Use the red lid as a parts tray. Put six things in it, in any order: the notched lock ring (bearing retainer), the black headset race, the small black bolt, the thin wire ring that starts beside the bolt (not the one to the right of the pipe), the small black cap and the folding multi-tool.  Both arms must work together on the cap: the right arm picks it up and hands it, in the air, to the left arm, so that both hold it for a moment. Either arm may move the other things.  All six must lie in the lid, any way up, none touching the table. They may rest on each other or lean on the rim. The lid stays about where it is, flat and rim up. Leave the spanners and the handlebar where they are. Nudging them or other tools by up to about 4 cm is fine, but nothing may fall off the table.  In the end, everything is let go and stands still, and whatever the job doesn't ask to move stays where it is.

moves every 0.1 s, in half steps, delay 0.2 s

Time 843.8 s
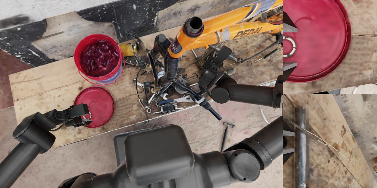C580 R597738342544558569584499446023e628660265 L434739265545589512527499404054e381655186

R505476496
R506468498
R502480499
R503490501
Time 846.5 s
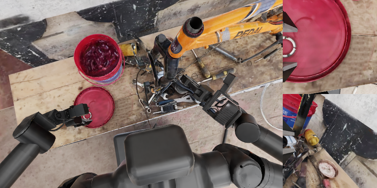C580 R544701302439537571562577513023e640663206 L434739265545589512527499404054e381655186

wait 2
R497500497499500503490e498504494
R489502485499496511490e491516480
R477504468501492523490e482530458
R464504455502490533490e467546439
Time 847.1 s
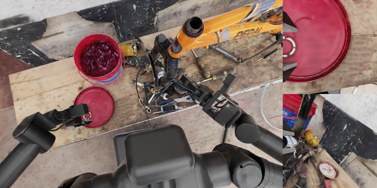C580 R543701301438535570560579514023e639665204 L434739265545589512527499404054e381655186

R446496440502486544490e454562431
R429478431503484554490e440572427
R417456426506482563490e427580432
R410432425510480568490e417582439
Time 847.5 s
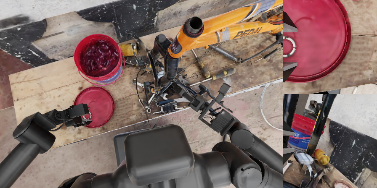C580 R533699290424514563535591522023e631674192 L434739265545589512527499404054e381655186

R414414425513482570490e410578452
R426404430514482567490e412570464
R442408439514482561490e420558476
R462424454511486547490e437544487
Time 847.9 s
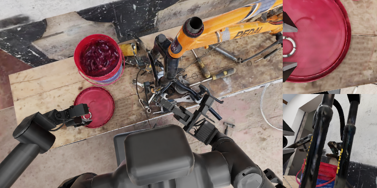C580 R516684274419470551485594532023e615689181 L434739265545589512527499404054e381655186

R479454473507492527490e462526494
R492482490502498512490e485510499
hold
hold
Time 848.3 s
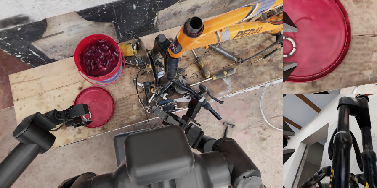C580 R509671265427445541457583535023e604697178 L434739265545589512527499404054e381655186

hold
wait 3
L508496504502502499500e499500503
L532488513511506494500e499500504
L567472524523514488500e499498509
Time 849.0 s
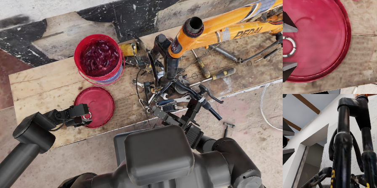C580 R509670265428444541456583535023e604697177 L434739265545589512527499404054e381655186

L598456529532520481500e497498516
L625436526537524473500e496498518
L644414515541526465500e496498520
L652392502543524458500e497498522
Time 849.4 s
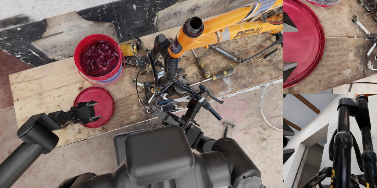C580 R509670265428444541456583535023e604697177 L449731272556580524519516403054e381654188

L653374485541522451500e497498522
L643358467537520446500e497500522
L623350453532518445500e499500522
L600350446526516445500e499500522
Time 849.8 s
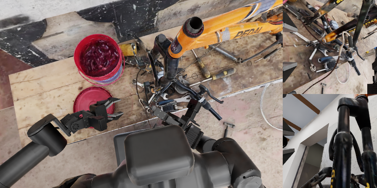C580 R509670265428444541456583535023e604697177 L480706272581547535514542410054e380654193

L574362444519514449500e498500520
L550384448513510458500e499500517
L531412460508508468500e500500513
L516448473504506480500e499500511
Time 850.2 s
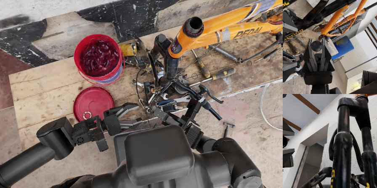C580 R509670265428444541456583535023e604697177 L498679263594510532523551417054e380654196

L509480489499502492500e499500504
L505496496
hold
hold
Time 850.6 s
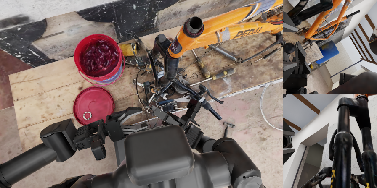C580 R509670265428444541456583535023e604697177 L502666258595493529528550418054e380654198

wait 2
L505502503
L510504505
L512504504
L510506505
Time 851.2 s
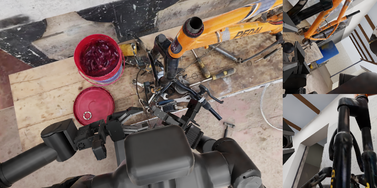C580 R509670265428444541456583535023e604697177 L503666258595493529528549418054e379654199

L510504505
L508504506
L508504504
L508506506
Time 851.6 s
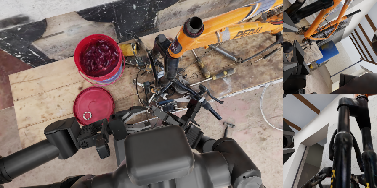C580 R509670265428444541456583535023e604697177 L505667259596493529528549418054e379654203

L508506506
L508504504
L506504504
L508504506
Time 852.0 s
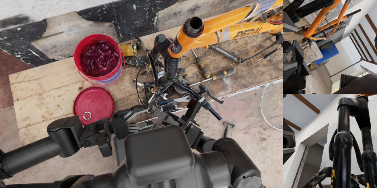C580 R509670265428444541456583535023e604697177 L507667260596493529528549418054e380654208

L508504506
L508504504
L506504506
L504504505501500502460
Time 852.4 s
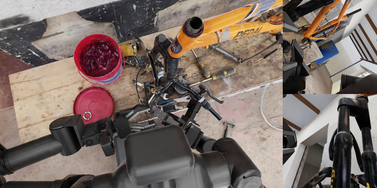C580 R509670265428444541456583535023e604697177 L508668260596493529528549418054e380654211

L501502502501500502460
L498500501502500499460
L498500501502500499475
L500500500500500500477
